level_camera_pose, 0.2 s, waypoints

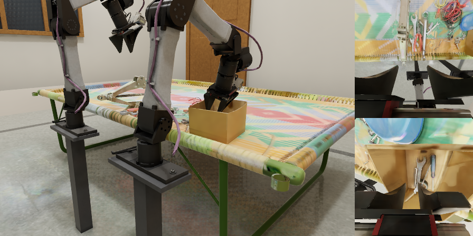R 124 205 856, -11 93 35, 80 29 -52, 35. L -228 -17 1152, 34 89 31, 68 -1 -73, 87. Camera 283, 0 25 97, 100 0 0
R531551464489593535580529448035 L443496538534589531568499427087

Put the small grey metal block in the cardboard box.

R533529468496591540583526450064
